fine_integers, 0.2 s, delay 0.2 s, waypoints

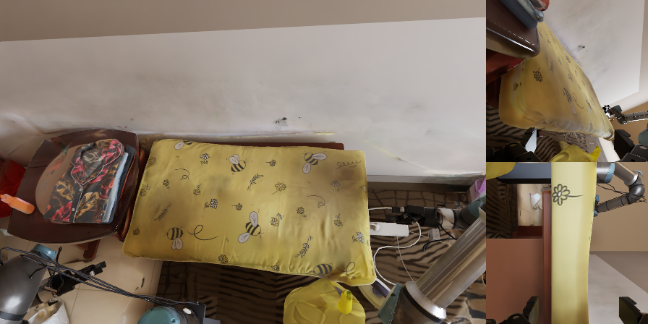R 461 -341 454, 5 100 0, 0 0 100, 88. L 179 711 545, 50 -83 -23, -32 -42 85, 87. Camera 19 20 1687, 46 16 -87, 9 -99 -13
46143,-34105,45399,545,21937,21933,8760,17904,71136,54548,18633,260,7484,8703

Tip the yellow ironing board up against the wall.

46193,-34109,45435,507,21986,21947,8757,17801,67235,52519,14975,5629,5484,8757
